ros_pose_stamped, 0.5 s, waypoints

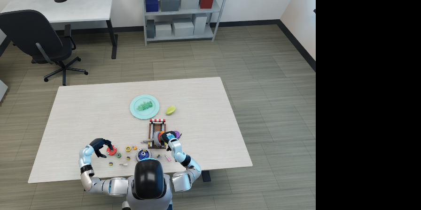R 238 -98 172, -37 45 -81, 87 48 -13, 33, tips -55 61 113, -52 101 120, -62 49 36. L 240 262 147, -34 -47 -81, 82 -57 -1, 46, tips 4 54 125, 5 109 132, 42 42 54. Camera -154 -32 1215, 56 -3 -83, -7 -100 -1
right_pose: {position: {x: 0.2378, y: -0.0980, z: 0.1716}, orientation: {x: -0.500, y: -0.811, z: -0.100, w: 0.289}}
right_gripper: {position: 0.0326}
right_thumb: {thumb_x: -0.0552, thumb_y: 0.0613, thumb_z: 0.1127}
right_index: {index_x: -0.0518, index_y: 0.1008, index_z: 0.1199}
right_middle: {middle_x: -0.0620, middle_y: 0.0488, middle_z: 0.0359}
left_pose: {position: {x: 0.2400, y: 0.2615, z: 0.1471}, orientation: {x: 0.842, y: 0.443, z: -0.275, w: 0.137}}
left_gripper: {position: 0.0458}
left_thumb: {thumb_x: 0.0041, thumb_y: 0.0536, thumb_z: 0.1247}
left_index: {index_x: 0.0045, index_y: 0.1088, index_z: 0.1317}
left_middle: {middle_x: 0.0418, middle_y: 0.0418, middle_z: 0.0541}

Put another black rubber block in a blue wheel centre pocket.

right_pose: {position: {x: 0.2053, y: -0.1775, z: 0.1195}, orientation: {x: -0.643, y: -0.704, z: -0.164, w: 0.254}}
right_gripper: {position: 0.0384}
right_thumb: {thumb_x: -0.0551, thumb_y: 0.0617, thumb_z: 0.1127}
right_index: {index_x: -0.0515, index_y: 0.1001, index_z: 0.1198}
left_pose: {position: {x: 0.2399, y: 0.2615, z: 0.1469}, orientation: {x: 0.842, y: 0.443, z: -0.275, w: 0.137}}
left_gripper: {position: 0.0512}
left_thumb: {thumb_x: 0.0040, thumb_y: 0.0539, thumb_z: 0.1247}
left_index: {index_x: 0.0044, index_y: 0.1085, index_z: 0.1317}
